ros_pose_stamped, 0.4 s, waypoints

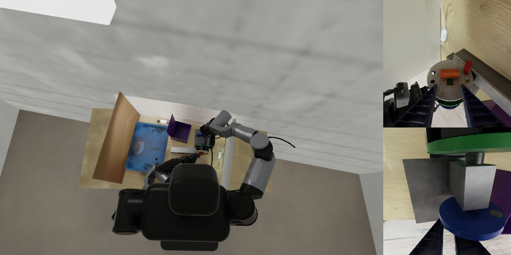R 433 -107 75, 1 17 -98, 1 98 17, 17. L 281 -53 110, 44 -70 -56, 1 63 -78, 42. Camera 66 -12 1362, 30 0 -95, 2 -100 1
right_pose: {position: {x: 0.4328, y: -0.1069, z: 0.0750}, orientation: {x: 0.007, y: 0.996, z: 0.087, w: 0.003}}
right_gripper: {position: 0.0168}
left_pose: {position: {x: 0.2815, y: -0.0529, z: 0.1102}, orientation: {x: -0.090, y: 0.879, z: -0.422, w: 0.206}}
left_gripper: {position: 0.0420}

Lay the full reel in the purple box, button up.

right_gripper: {position: 0.0000}
left_pose: {position: {x: 0.2852, y: -0.0734, z: 0.0923}, orientation: {x: -0.094, y: 0.877, z: -0.423, w: 0.210}}
left_gripper: {position: 0.0426}
